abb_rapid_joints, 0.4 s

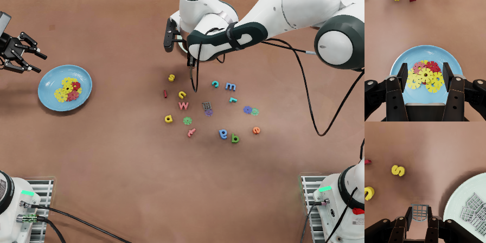R joints 26 43 20 -95 -23 135 -26, 501 -59 56, 3 -1 -100, 99 -13 3, 30. L joints 66 20 -52 -135 -35 117 139, 429 456 163, -17 -77 -62, -98 22 0, 53. Camera -214 -5 1083, 42 -1 -91, -2 -100 0
T_ROB_R: MoveAbsJ [25.8,43.1,20.3,-94.7,-22.6,134.9,-25.7], vmax, fine, tool0;
T_ROB_R: g_MoveTo 30.3;
T_ROB_L: MoveAbsJ [66.0,20.2,-51.9,-134.5,-34.8,116.6,138.7], vmax, fine, tool0;
T_ROB_L: g_MoveTo 52.8;

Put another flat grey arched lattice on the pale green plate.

T_ROB_R: MoveAbsJ [23.3,43.8,18.2,-87.8,-16.9,128.6,-19.0], vmax, fine, tool0;
T_ROB_R: g_MoveTo 0.1;
T_ROB_L: g_MoveTo 53.1;
